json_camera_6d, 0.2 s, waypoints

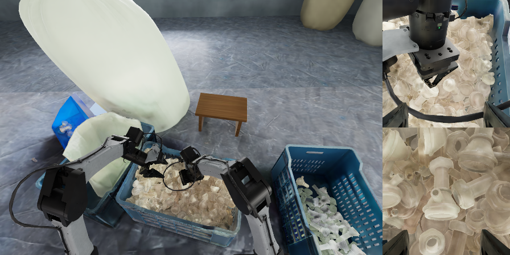R -17 259 925, -26 48 83, 91 -17 38, 59. L -122 181 798, 78 49 38, -13 73 -67, 63. Camera 1156, -1 -67 -74
{"right": {"position": [-0.017, 0.259, 0.925], "rotation": [-0.332, -0.857, 0.394, 0.906, -0.174, 0.385], "gripper": 0.059}, "left": {"position": [-0.122, 0.181, 0.798], "rotation": [0.606, -0.477, -0.636, -0.131, 0.730, -0.671], "gripper": 0.063}}

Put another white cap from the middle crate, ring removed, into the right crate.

{"right": {"position": [-0.030, 0.285, 0.948], "rotation": [-0.341, -0.861, 0.377, 0.901, -0.186, 0.392], "gripper": 0.058}, "left": {"position": [-0.122, 0.181, 0.798], "rotation": [0.607, -0.478, -0.635, -0.129, 0.729, -0.672], "gripper": 0.064}}
